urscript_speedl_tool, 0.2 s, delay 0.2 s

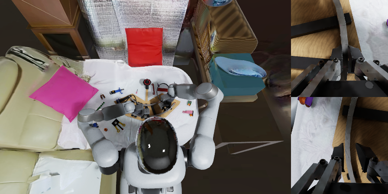R 157 1288 547, -19 97 -17, -44 7 89, 24. L 26 1339 508, 57 82 2, 5 -1 -100, 13. Camera 1396, 0 88 47, 100 1 0

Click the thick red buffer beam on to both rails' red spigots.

speedl(in_tool([-0.057, 0.060, -0.045, -0.39, 0.13, 0.63]), a=5) # right
rq_move(131) # right
speedl(in_tool([0.000, 0.000, 0.000, 0.00, 0.00, 0.00]), a=5) # left
rq_move(255) # left
